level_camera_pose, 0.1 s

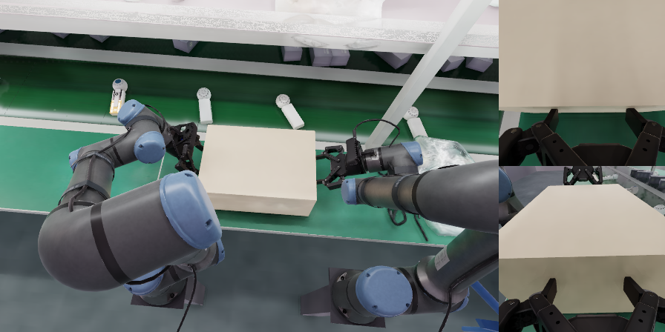R 234 893 451, -86 51 7, 8 0 100, 88. L -145 901 482, 55 84 -4, -8 0 -100, 88. Camera 1015, 2 89 46, 100 -2 0
R559723363414551507508500600088 L464725371555584496492500400088

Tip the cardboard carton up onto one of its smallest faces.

R557719363415551506508501600088 L463725371558581495492500400088
